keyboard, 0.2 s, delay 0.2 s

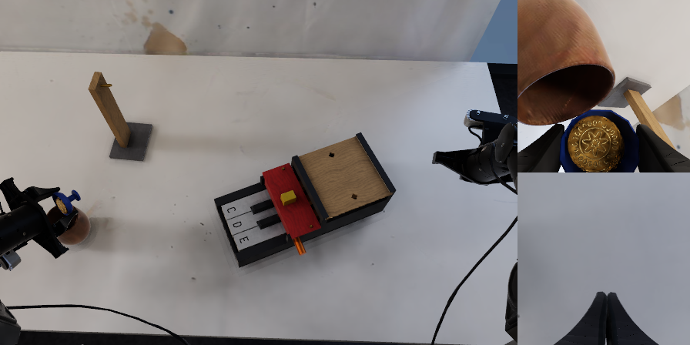R 407 743 382, 9 96 28, 97 -2 -26, 0. L -388 764 326, 27 68 68, -59 -44 68, 50. Camera 875, 0 89 46, 100 0 0

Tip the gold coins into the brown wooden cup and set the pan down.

L> a2 s2 i2 q2 l4 x5
